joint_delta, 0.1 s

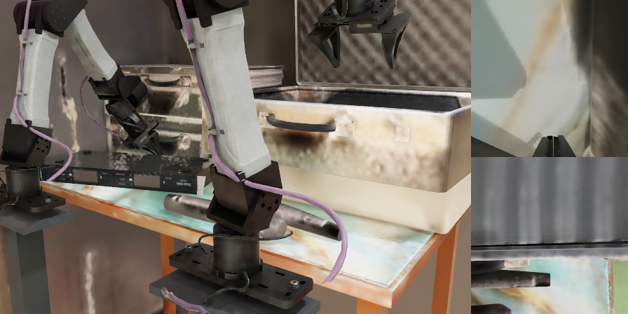R joints -13 75 91 -79 -6 -10, 278 -322 302, 47 0 -88, -2 -100 -1, 90. L joints 14 105 55 -11 23 -71, 407 309 39, 53 -26 -81, 81 -11 57, 0. Camera -444 -614 309, 77 59 -22, 61 -79 0

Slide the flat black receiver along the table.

L498496484437486499500
